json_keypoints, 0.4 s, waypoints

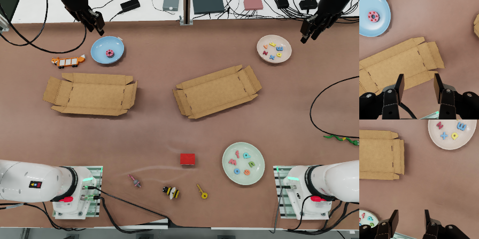R 505 -454 366, -16 -3 -99, 34 -94 -3, 45. L 537 349 393, 3 -6 -100, -46 -89 4, 46. Camera -12 26 938, 33 2 -94, -1 -100 -2
{"right": {"points": [523.8, -451.1, 484.1, 493.8, -424.0, 366.6, 515.9, -484.7, 364.7]}, "left": {"points": [533.8, 356.8, 513.1, 521.8, 319.9, 394.8, 552.1, 378.9, 392.0]}}

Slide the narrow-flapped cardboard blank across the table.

{"right": {"points": [516.9, -355.8, 386.0, 471.2, -350.5, 272.3, 514.6, -374.4, 264.8]}, "left": {"points": [478.4, 288.9, 423.6, 462.4, 252.9, 306.8, 514.9, 272.6, 307.0]}}
